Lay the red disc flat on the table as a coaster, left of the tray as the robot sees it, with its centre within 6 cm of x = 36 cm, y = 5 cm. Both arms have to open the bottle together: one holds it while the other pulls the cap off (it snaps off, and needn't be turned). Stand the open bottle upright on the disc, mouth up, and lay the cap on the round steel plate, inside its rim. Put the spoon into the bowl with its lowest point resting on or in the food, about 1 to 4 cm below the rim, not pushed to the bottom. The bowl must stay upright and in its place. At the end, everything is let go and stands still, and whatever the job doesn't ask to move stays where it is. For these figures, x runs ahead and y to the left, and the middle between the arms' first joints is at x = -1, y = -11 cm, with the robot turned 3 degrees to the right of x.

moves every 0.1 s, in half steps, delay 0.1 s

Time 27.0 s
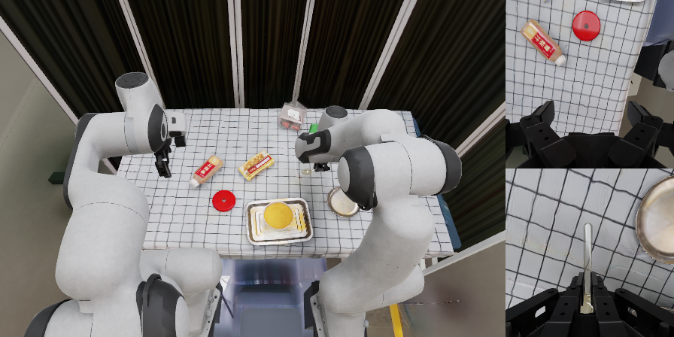C558 R566759415500600499529499404007e569619328 L434695378499600498516498401085e449619260

R502504502
R501504504
R501504504
R501504506
R501504506
R501504506
R501504506
R501504504
R501504504
R501504504
R502504502
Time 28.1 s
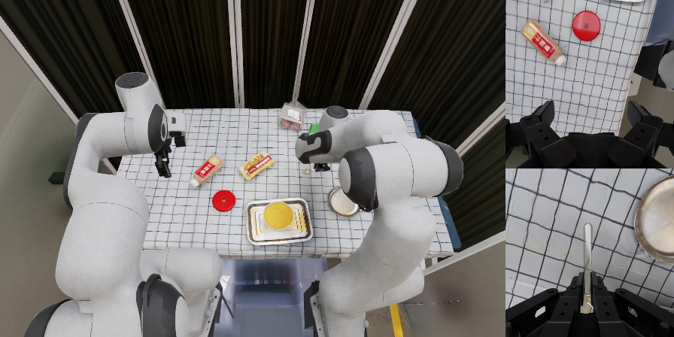C558 R566758414500600500529500404007e569619327 L434695378499600498516498401085e449619260

R500504502
R500502502
hold
hold
hold
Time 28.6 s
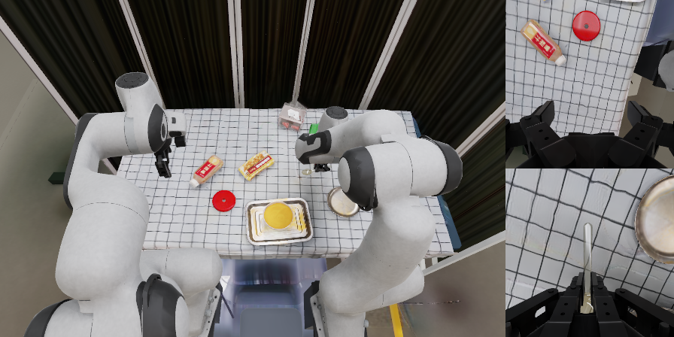C558 R566759415500600500529500404007e569619327 L434695378499600498516498401085e449619260

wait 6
R486492479501502496493
R472484459502506492493
R456474436502510488493
R446464415504512489493
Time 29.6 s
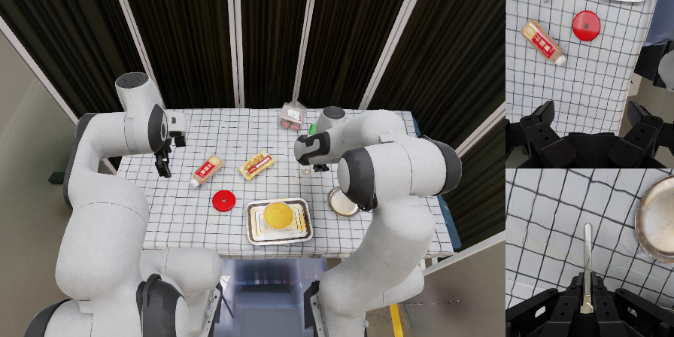C558 R565759414503600500528499404007e568619326 L434695378499600498516498401085e449619260

R447458409506512489493
R451456402506514489493
R454456398506514489493
R458460399504514489493
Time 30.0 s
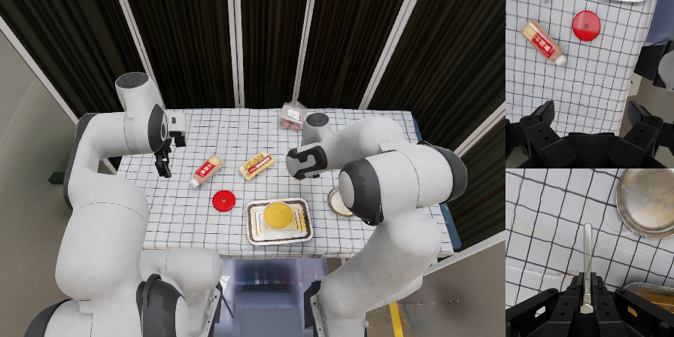C558 R557756405510599501524499403007e567616319 L434695378499600498516498401085e449619260

R457464395504516489493
R453466394502516488493
R456468397502514488493
R456472397503514486493
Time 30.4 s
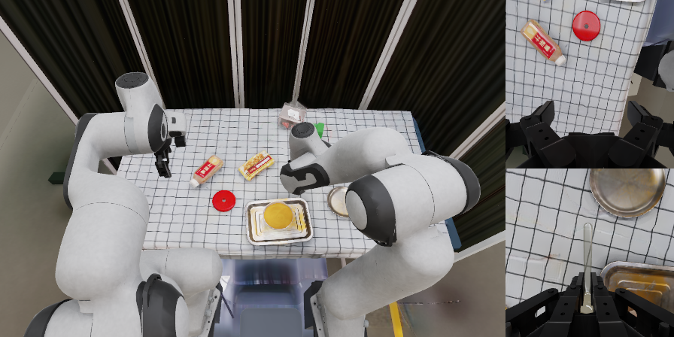C558 R549753394516599503518500402007e567613310 L434695378499600498516498401085e449619260

R456474397503514484493
R461478402503514486493
R460482400503514484493
R462486400503516484493
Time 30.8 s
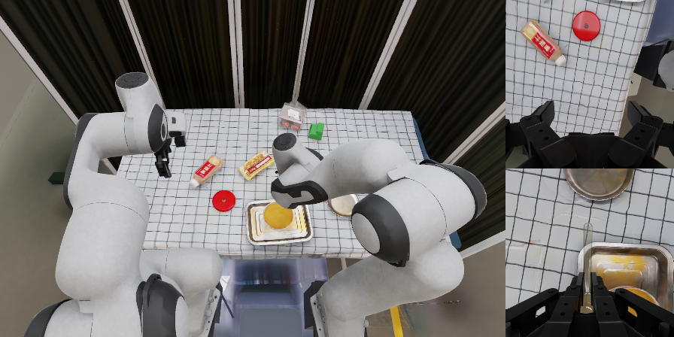C558 R541751382523597502512499401007e567611303 L434695378499600498516498401085e449619260

R465488405503514484493
R473514415503512486493
R481538426502512488493
R497550448502510490493
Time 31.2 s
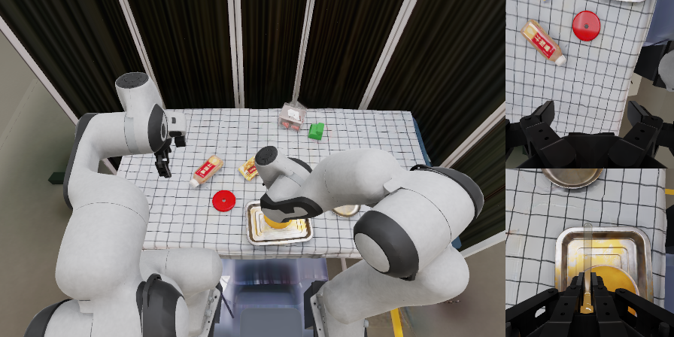C558 R533751371529596502507500400007e566611300 L434695378499600498516498401085e449619260

R505554466499506494493
R506548481
R504540489
R504528491
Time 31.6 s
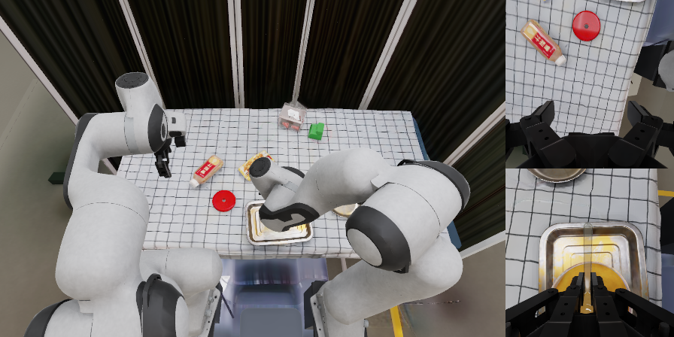C558 R533758366533594501505499400007e563612303 L434695378499600498516498401085e449619260

R505516495
R505508497502504500517
R505504497502504500517
R504502499502504500516
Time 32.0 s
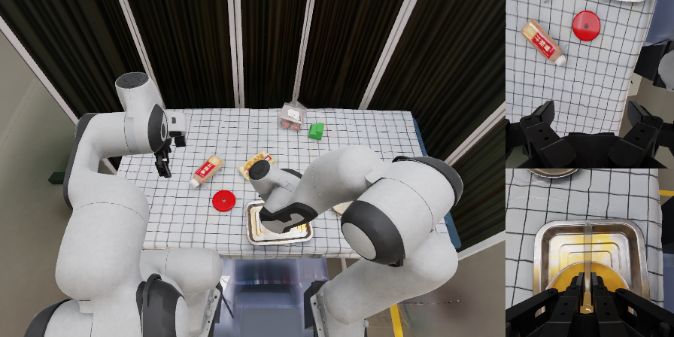C558 R533760366533594501505499400012e562612306 L434695378499600498516498401085e449619260

R505502497502502500507
R505502497
R505502497
R503502495
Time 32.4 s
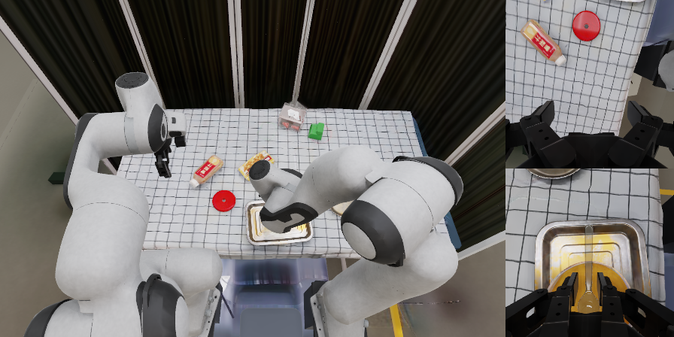C558 R533760366533594501504500400023e562612306 L434695378499600498516498401085e449619260

R503502495
R501502494
R501500496
hold
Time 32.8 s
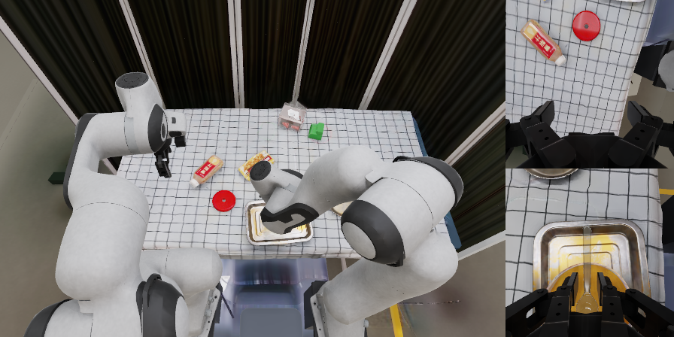C558 R533761366533594501504500400023e562612306 L434695378499600498516498401085e449619260

R500480500500500500540
R500464500500500500540
R500432500500500500540
R500404498500500500540
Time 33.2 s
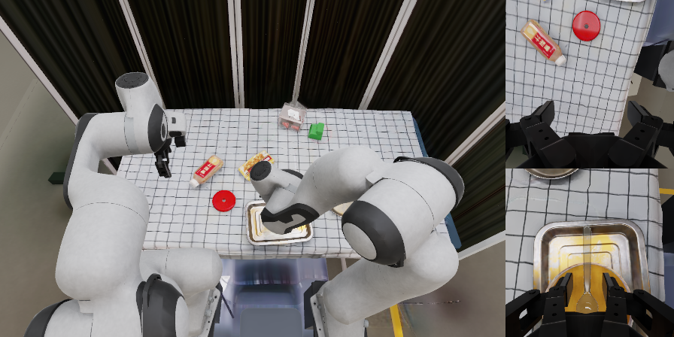C558 R533760366533594502504500400039e563612304 L434695378499600498516498401085e449619260

R501386496498500500540
R499380496498498500533
R498408491498498502524
R496440489496498501516
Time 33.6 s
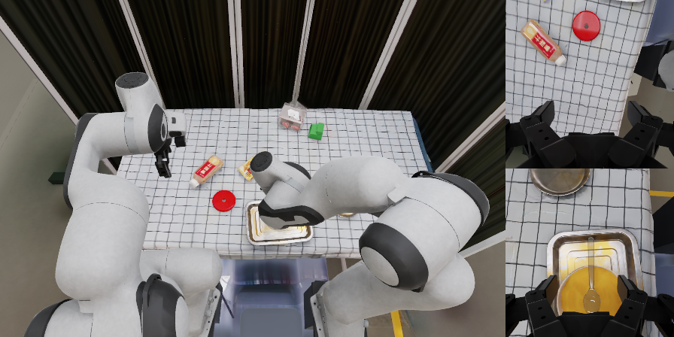C558 R534747367533594503502502400073e568610295 L434695378499600498516498401085e449619260

R495468485494498501507
R495484483492498500500
R495490483492498500500
R495490483492498500500
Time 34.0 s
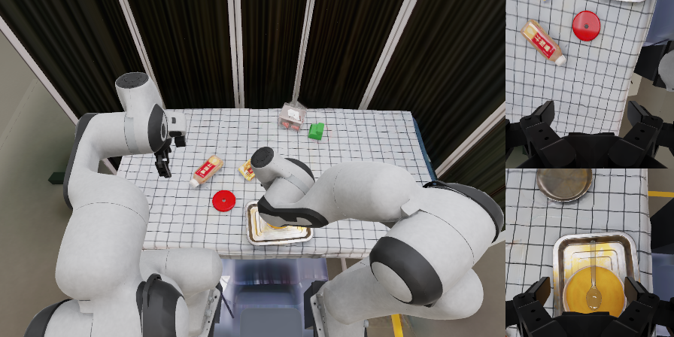C558 R534743367533594503502503400085e570610290 L434695378499600498516498401085e449619260

R496490489
R497490495
R498492500
R500494502
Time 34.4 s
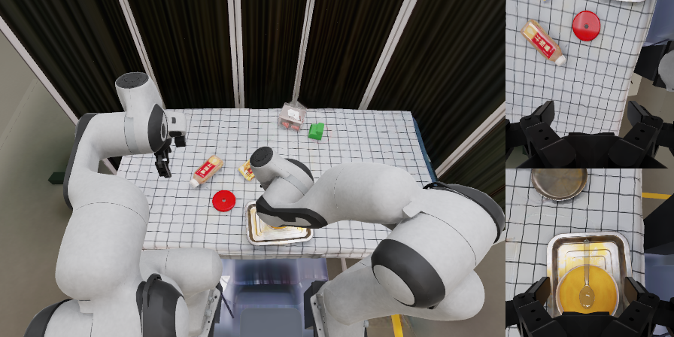C558 R533742365533594501503500400085e571610290 L434695378499600498516498401085e449619260

hold
hold
hold
hold
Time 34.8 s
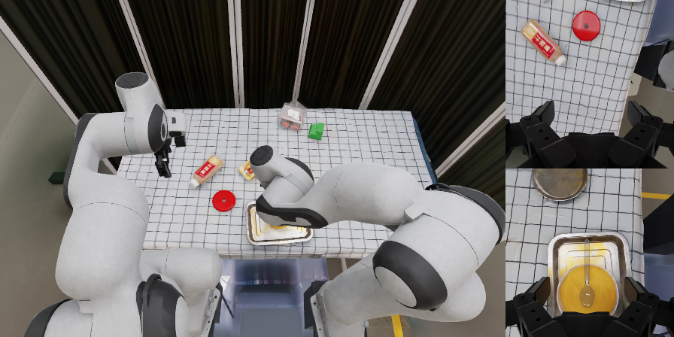C558 R533741365533595501503500400085e571610289 L434695378499600498516498401085e449619260

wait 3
L505504507500500498500e499498506
L517512524504500493500e500490518
L537528549505498485500e502482541
L558546575506496479500e504470570
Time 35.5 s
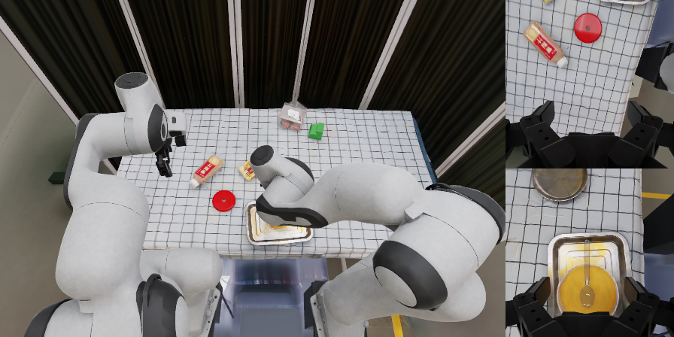C558 R533741365532595501503500400085e571610289 L435695379502600500516500401085e449618261

L575568601508494473500e505460603
L584586624508490469500e505454632
L584604638509482467500e504454656
L575620642509474467500e504460677
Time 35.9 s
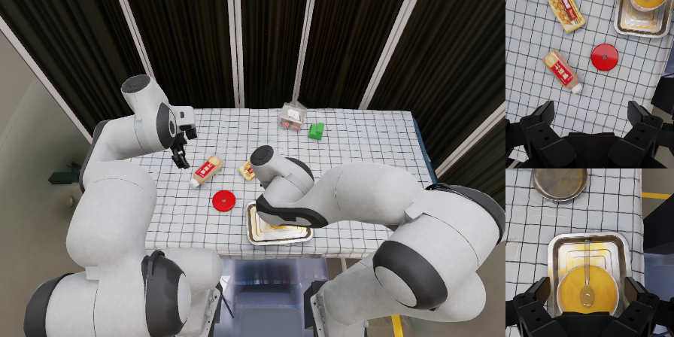C558 R533741365532595501503500400085e571610289 L447702393517598508522505403085e450615271

L558634641509466467500e502472688
L542648633506460471500e500484696
L520660619503454476500e498498698
L504666599500450482500e494512695
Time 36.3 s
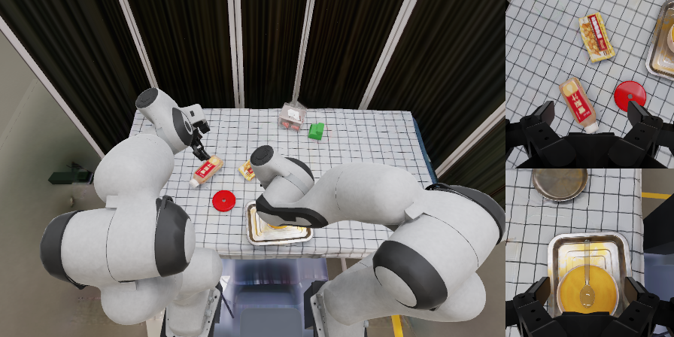C558 R533741365532595501503500400085e571610289 L457720411531593520542506409085e450611293

L490668580499448487500e490524686
L480664559495450493500e488534673
L476654538492454498500e488540655
L475634523492462500500e486542634
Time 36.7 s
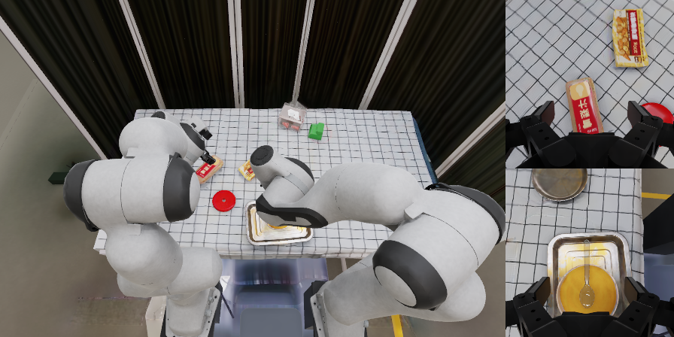C558 R533742365533595501503499400085e571610289 L455743419529591529566502425085e449612315

L480608516491470502500e488540608
L487576516494480501500e490532580
L496546520498490500500e491522553
L503522523
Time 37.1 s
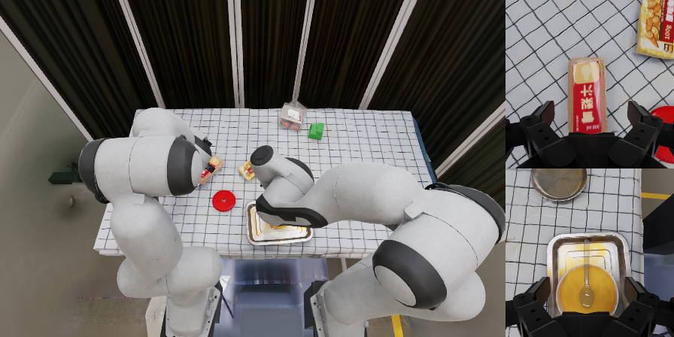C558 R533742365533595500503499400085e571610289 L451758418523593529578500437085e448616328

L508510522
L508506520
L508506520
L508508518
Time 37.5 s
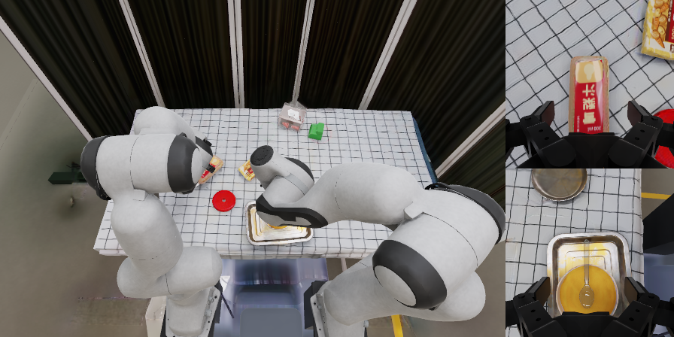C558 R533742365533595500503499400085e571610289 L451759419522593529579500439085e448617330

L507508516
L504510511
L501508506
L500504502
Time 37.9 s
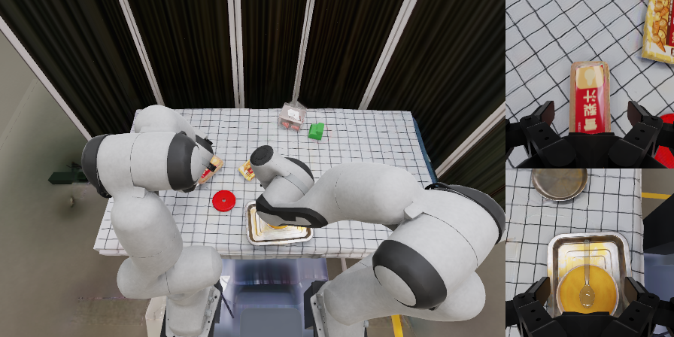C558 R533742365533595500503499400085e571610289 L451760421523593529578500438085e448618332

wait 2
L500496498
L500496498
L500496498
L500496498
L500496498
L500496498
L500496498
L500524498
L498552498
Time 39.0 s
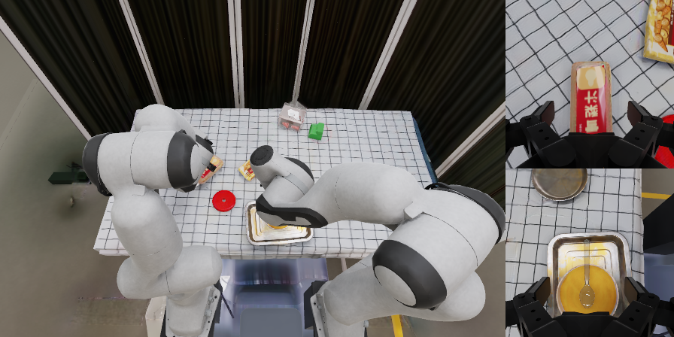C558 R533742365533595500503499400085e571610289 L451761421524593529578500438085e447619334

L498572498
L498586502
L496582507
L495572513
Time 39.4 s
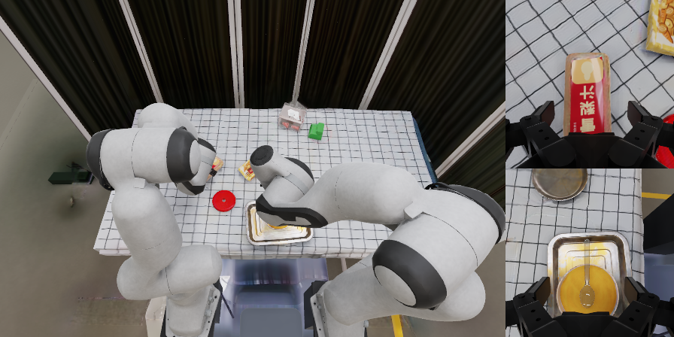C558 R533742365532595501503499400085e571610289 L452767419523593530578500438085e446621338

L497550516
L497532516
L497518514500502500460
L498512510500502500460
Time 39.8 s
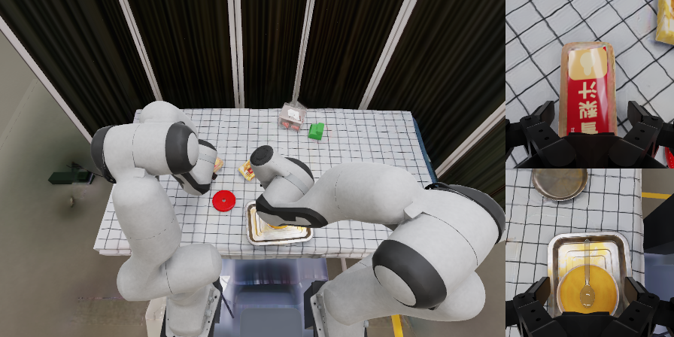C558 R533742365533595501503500400085e571610289 L451774420523593529578500438083e444625344

L498510508500500500460
L499510506500500500460
L499508504500500500460
L502508500498500500460
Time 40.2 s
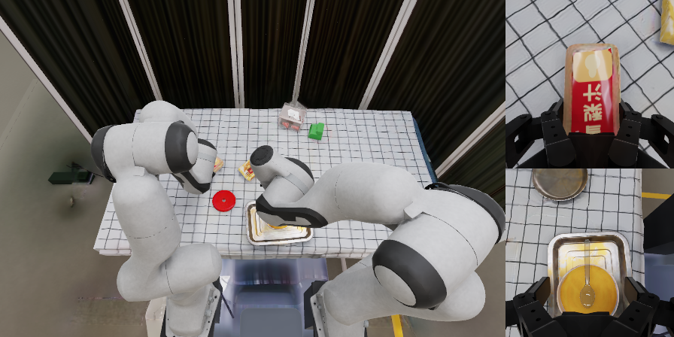C558 R533742365533595501503500400085e571610289 L451774421523593530578500437056e444626345

L502508500498500500460
L502508500498500500460
L502508500
L502508500
L502508500
L502508500
L502496500
L502482500
L502454500
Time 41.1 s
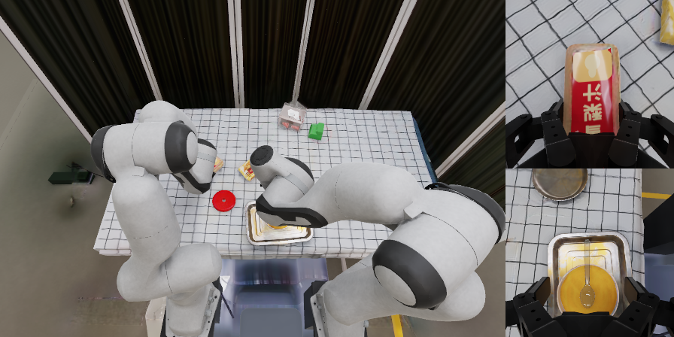C558 R533742365533595501503500400085e571610289 L451774421523593530578500437055e444626345

L502424498
L503398495
L507376485
L511394478
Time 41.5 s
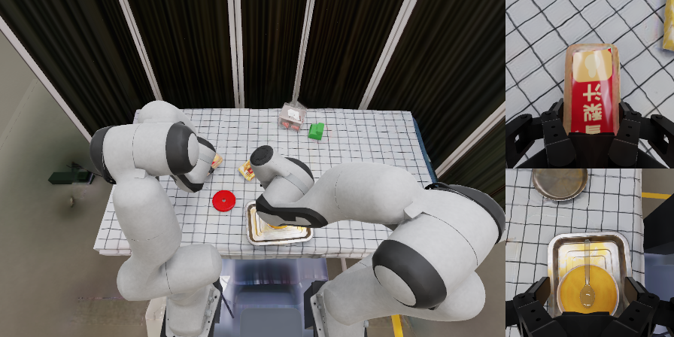C558 R533742365533595501503500400085e571610289 L450769424522593529578501437055e445624342

L510420469
L511448466
L511468468
L510476471
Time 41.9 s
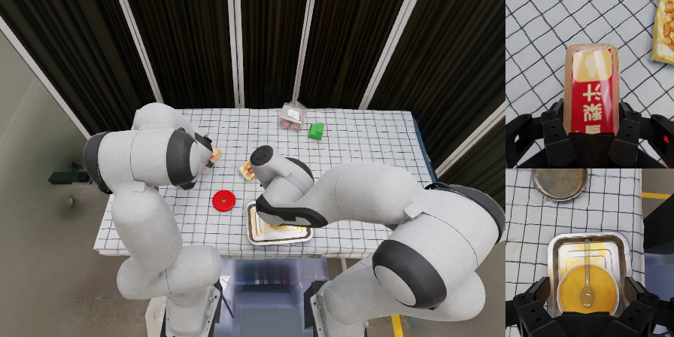C558 R533742365533595501503500400085e571610289 L450761424522593530578502437055e447619335

L509476475
L508472481
L504472491
L503476496
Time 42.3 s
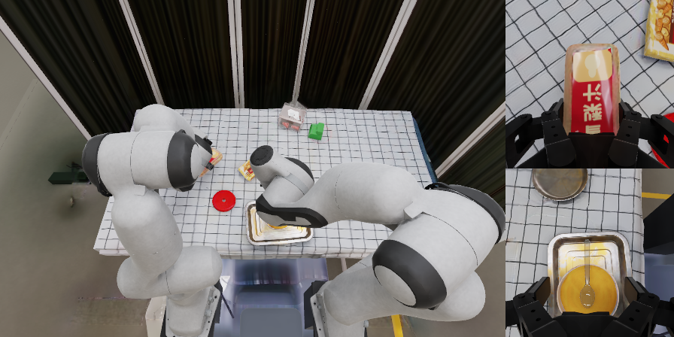C558 R533742365533595501503500400085e571610289 L451760421523593528578499437055e447618333

L500484500
L500496502
L499504504
L499508504
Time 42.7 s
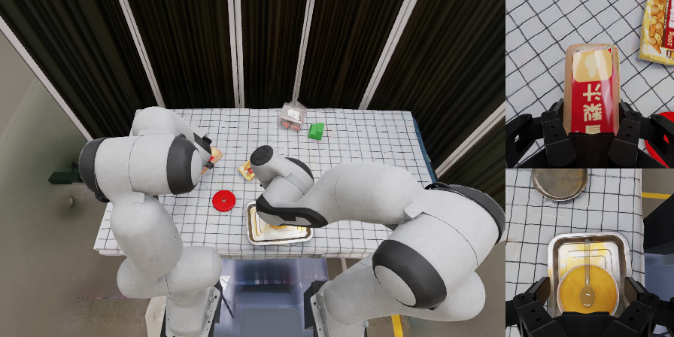C558 R533742365533595501503500400085e571610289 L451757421524593529578500438055e448617329

L499508504
L499508506
L499508506
L499508506
L499508506
L499506506
L498502508
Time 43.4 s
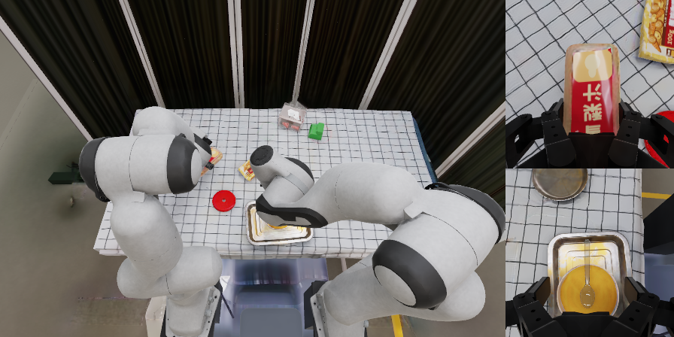C558 R533742365533595501503500400085e571610289 L451758420524593528578499437055e448617329

L498500510
L498498508
L497498505
hold
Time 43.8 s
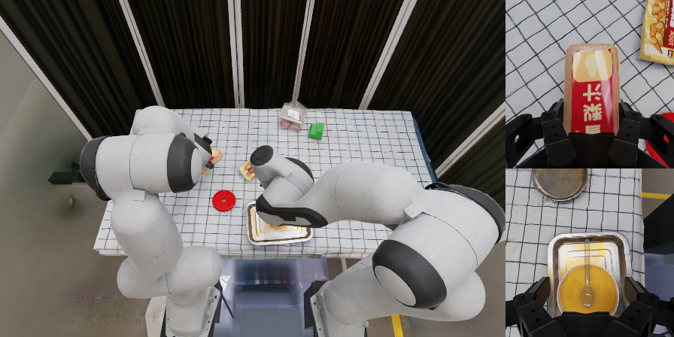C558 R533742365533595501503500400085e571610289 L451758421524593529578499437055e448617330

hold
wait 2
L501500494495492505490
L504500489488484508490
L508498479481472512490
